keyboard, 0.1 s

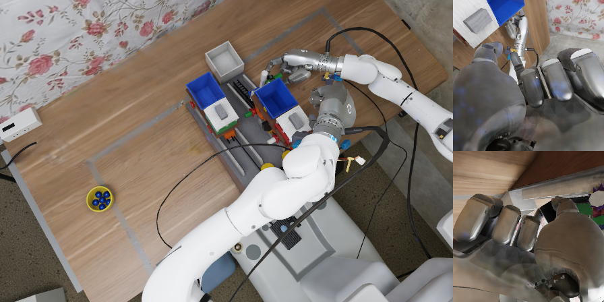R 149 1099 510, -63 68 -38, 51 -1 -86, 20, tips -59 -147 235, -57 -175 236, -29 -143 139, -8 -143 134, 11 -149 126. L 215 826 304, -37 82 44, 54 -19 82, 17, tips -61 153 218, -60 179 220, -33 153 124, -12 156 120, 8 161 112. Camera 1205, 0 97 24, 100 0 0

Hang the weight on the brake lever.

R> a1 r1 s3 x20 L> z2
